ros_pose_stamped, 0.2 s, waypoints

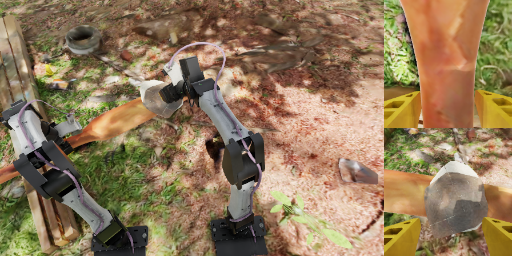R 472 -2 286, 62 52 -59, 65 -76 0, 66. L 326 416 165, 18 -12 -98, -83 -54 -8, 54. Camera -158 -41 918, 57 -4 -82, -8 -100 -1
right_pose: {position: {x: 0.4722, y: -0.0025, z: 0.2859}, orientation: {x: -0.836, y: -0.306, z: -0.428, w: 0.157}}
right_gripper: {position: 0.0657}
left_pose: {position: {x: 0.3260, y: 0.4163, z: 0.1651}, orientation: {x: 0.872, y: -0.477, z: 0.108, w: 0.011}}
left_gripper: {position: 0.0544}

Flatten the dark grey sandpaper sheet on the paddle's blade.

right_pose: {position: {x: 0.4714, y: -0.0030, z: 0.2861}, orientation: {x: -0.834, y: -0.310, z: -0.428, w: 0.157}}
right_gripper: {position: 0.0660}
left_pose: {position: {x: 0.3272, y: 0.4159, z: 0.1654}, orientation: {x: 0.871, y: -0.478, z: 0.111, w: 0.008}}
left_gripper: {position: 0.0708}
